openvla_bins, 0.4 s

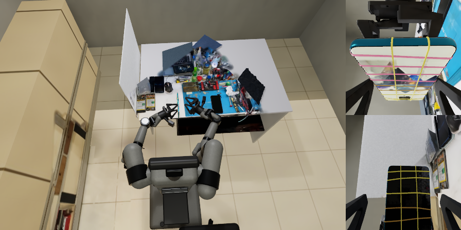R 95 -93 1339, -79 -54 28, 0 46 89, 89. L 24 -48 1325, 87 -44 22, 1 47 88, 76. Camera 1315, -1 -46 -89

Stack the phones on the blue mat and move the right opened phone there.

111 133 130 124 129 127 255 128 128 128 128 128 128 97
